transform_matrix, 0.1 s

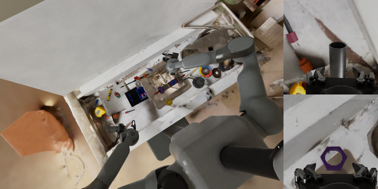R 572 -297 54, 44 -40 -81, -68 -73 0, 89. L 272 385 73, 25 28 -93, -87 48 -9, 70. Camera 264 182 1069, 16 -9 -98, -52 -85 0
right matrix: 0.590 -0.680 0.436 0.572 -0.550 -0.733 -0.400 -0.297 0.592 -0.004 -0.806 0.054; gripper: 0.089
left matrix: -0.424 -0.871 0.248 0.272 -0.829 0.484 0.281 0.385 -0.365 -0.086 -0.927 0.073; gripper: 0.070

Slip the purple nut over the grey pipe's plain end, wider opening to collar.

right matrix: 0.591 -0.679 0.437 0.572 -0.548 -0.735 -0.401 -0.297 0.593 -0.002 -0.805 0.055
left matrix: -0.422 -0.872 0.248 0.272 -0.830 0.482 0.282 0.386 -0.365 -0.086 -0.927 0.072
